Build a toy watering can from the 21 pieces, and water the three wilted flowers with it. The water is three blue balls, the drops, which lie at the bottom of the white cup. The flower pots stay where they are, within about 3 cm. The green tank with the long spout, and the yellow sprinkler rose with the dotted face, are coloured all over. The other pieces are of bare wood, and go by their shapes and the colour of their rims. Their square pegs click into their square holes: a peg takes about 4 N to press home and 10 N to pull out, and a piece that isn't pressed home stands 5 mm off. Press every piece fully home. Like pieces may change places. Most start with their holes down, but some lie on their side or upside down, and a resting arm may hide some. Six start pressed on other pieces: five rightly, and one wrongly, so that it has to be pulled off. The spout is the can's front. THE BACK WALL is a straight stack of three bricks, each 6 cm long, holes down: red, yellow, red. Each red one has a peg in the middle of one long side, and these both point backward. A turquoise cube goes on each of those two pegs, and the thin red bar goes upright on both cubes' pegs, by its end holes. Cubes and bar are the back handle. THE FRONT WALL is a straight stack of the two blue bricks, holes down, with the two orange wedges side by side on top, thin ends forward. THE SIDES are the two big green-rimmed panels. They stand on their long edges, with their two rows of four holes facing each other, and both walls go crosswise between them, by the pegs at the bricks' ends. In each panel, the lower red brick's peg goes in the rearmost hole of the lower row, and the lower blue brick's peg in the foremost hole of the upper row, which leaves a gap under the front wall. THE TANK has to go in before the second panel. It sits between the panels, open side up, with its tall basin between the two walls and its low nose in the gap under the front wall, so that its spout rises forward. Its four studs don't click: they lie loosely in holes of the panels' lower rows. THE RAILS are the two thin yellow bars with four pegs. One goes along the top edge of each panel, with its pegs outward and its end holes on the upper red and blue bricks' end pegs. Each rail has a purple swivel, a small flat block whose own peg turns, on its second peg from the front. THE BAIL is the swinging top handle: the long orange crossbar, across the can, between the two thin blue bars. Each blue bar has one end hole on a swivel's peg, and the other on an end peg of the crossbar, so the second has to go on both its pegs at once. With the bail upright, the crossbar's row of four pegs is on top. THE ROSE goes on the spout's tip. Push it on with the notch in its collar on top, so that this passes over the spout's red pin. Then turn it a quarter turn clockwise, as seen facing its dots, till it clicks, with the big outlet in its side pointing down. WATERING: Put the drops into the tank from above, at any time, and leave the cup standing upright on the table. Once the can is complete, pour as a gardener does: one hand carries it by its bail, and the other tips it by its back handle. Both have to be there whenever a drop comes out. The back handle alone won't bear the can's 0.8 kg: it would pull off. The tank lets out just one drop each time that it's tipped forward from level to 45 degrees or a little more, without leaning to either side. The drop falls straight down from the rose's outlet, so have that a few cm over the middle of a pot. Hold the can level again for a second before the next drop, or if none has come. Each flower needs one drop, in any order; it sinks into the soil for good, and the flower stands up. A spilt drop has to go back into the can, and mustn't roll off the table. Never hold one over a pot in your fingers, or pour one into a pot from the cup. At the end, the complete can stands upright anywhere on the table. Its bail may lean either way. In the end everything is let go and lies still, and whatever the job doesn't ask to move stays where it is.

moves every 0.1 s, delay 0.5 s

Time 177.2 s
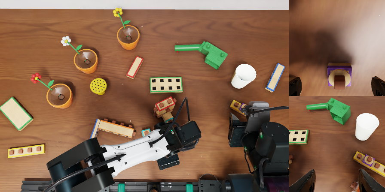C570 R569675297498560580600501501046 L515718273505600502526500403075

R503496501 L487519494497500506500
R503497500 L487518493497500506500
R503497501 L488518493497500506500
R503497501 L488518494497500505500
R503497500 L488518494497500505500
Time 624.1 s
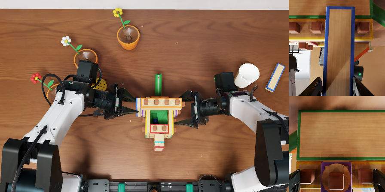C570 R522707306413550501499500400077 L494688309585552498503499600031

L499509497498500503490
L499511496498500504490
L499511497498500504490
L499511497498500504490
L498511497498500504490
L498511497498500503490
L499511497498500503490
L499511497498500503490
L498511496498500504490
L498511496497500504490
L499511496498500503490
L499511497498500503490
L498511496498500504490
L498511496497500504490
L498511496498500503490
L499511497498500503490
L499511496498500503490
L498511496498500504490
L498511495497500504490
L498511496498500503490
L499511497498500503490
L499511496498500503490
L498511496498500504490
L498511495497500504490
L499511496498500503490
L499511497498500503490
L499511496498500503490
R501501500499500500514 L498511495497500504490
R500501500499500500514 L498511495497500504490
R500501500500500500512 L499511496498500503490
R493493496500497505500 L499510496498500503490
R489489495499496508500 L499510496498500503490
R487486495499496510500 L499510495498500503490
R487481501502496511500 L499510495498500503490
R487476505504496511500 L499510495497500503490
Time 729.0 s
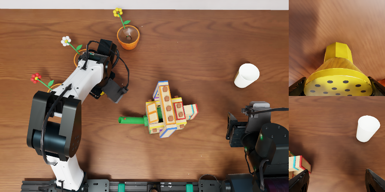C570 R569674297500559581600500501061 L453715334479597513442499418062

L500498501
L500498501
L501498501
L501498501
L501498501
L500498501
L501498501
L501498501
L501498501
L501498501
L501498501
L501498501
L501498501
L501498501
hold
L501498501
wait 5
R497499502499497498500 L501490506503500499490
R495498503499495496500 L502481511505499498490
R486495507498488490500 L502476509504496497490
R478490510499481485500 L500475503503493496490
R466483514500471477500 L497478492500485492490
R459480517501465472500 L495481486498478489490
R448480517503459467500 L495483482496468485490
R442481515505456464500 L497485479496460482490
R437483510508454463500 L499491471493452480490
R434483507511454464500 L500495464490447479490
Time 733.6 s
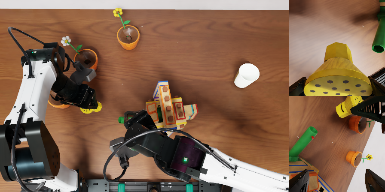C570 R489678294455568558459427554061 L455693308540590486587457474061

R501510496 L515497490461450481490
R501508496 L514495493461451481490
R500508496 L512494494460452480490
R500508496 L511492496459454479490
R500507496 L510492498459456477490
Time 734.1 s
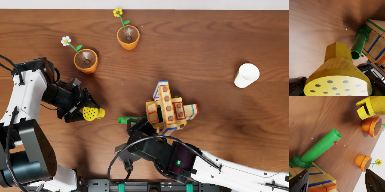C570 R490691293456569557454428552061 L458693303565575489567450555061

R501507496 L510492500461460477490
R500507496 L510493500464463478490
R500507496 L511495501470470480490
R500507496 L512496501474476482490
R500507496 L512498501481483486490
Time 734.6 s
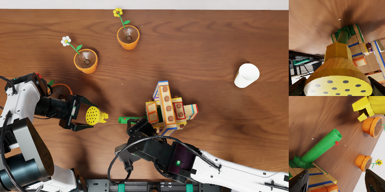C570 R490692293457569558454428552061 L460692302581559499520474595061

R500507496 L512500500486488489490
R501506497 L511499498490492491490
R501504498 L510499496491495492490
R501502499 L509499496493496493490
L508500496495497494490
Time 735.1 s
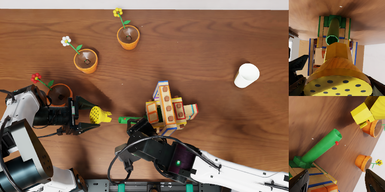C570 R490692293457569557454428552061 L461692303588545514480509597061

L507499495495498494490
L506499495495498494490
L506499495495498494490
L506499495495498494490
L506499495495498494490
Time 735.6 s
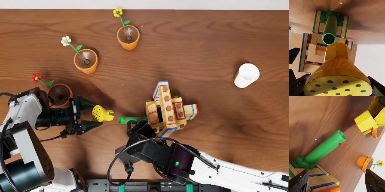C570 R490693292457570557452429552061 L463693304589543517475514596061

L506499495495498494490
L506500495495498494490
L505500495496498495490
L504500497497499496490
L503500498497499497490
L502501498497499498490
L502501498497499498490
L502501497497500498490
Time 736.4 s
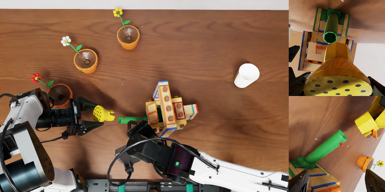C570 R490693292458570557452429552061 L463692303590541517474516595061

L502501497
L502501498
L502501498
L502501498
L502501498
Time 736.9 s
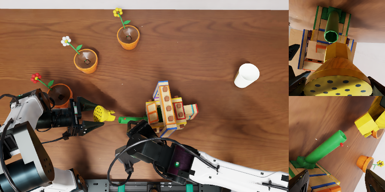C570 R490693292458570557452429552061 L464692303590540518474517595061

L502501498
L501501498
L501501498
L501501498
L501501499
L501501499
L501502499
L501502499
L504504500
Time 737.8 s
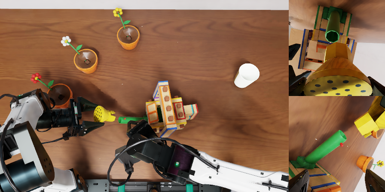C570 R490693292458570557452429552061 L464692303590540517474518595061

L507506501
L509510500
L509511498497499499490
L508509496496499499490
L506506496496499498490
L504504498497499499490
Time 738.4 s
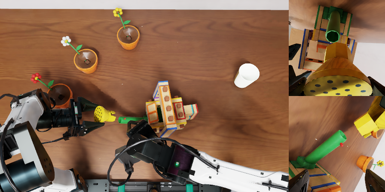C570 R490693292458570557452429552061 L465693303590540517475517595061

L503503499
L503502499
L502501499
hold
hold
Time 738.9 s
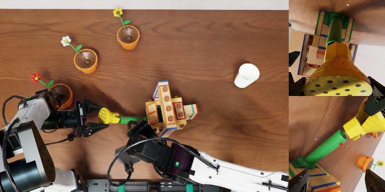C570 R490693292458570557452429552061 L467696303590540516475519595061

hold
L500500499499499499490
L500500500497499500490
hold
hold
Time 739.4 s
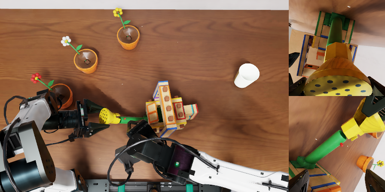C570 R490693292458570557452429552061 L468697302590540515475520595061

hold
hold
L499500500
L499501500
hold
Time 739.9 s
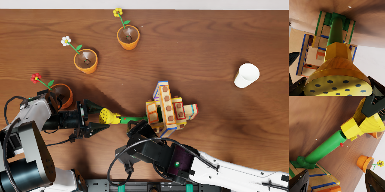C570 R490693292458570557452429552061 L468697302590540515474523594061

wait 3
L501501499500502501490
L504501498501503501490
L506501498501504501490
L506502497501504501490
L505502498501504501490
L504502498501503501490
L503503498501503501490
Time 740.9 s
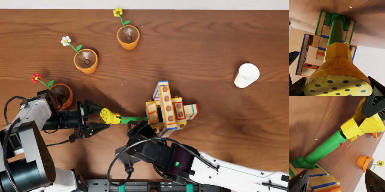C570 R490693292458570557452429552061 L468697302590540515474523594061

L502503498
L502503498
L502503498
L502503498
L502503498
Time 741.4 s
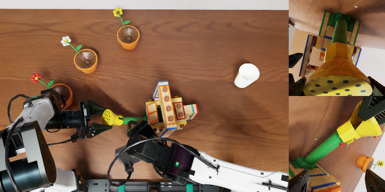C570 R490693292458570557452429552061 L470697301591540512477523595061

L502503498
L502503498
L501502499
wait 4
L500501500500498499490
L500502500501496498490
